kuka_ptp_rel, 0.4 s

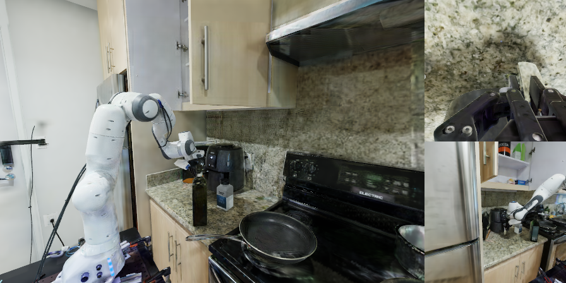R joints -16 13 37 -127 -28 150 40, 571 207 116, 26 -1 -97, 0 100 -1, 20. Camera -43 -740 544, 61 78 -14, 79 -62 0

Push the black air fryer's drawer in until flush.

PTP_REL {A1 0.72, A2 2.14, A3 -0.81, A4 2.79, A5 -0.98, A6 -1.06, A7 0.12}
GRIP(19.8)
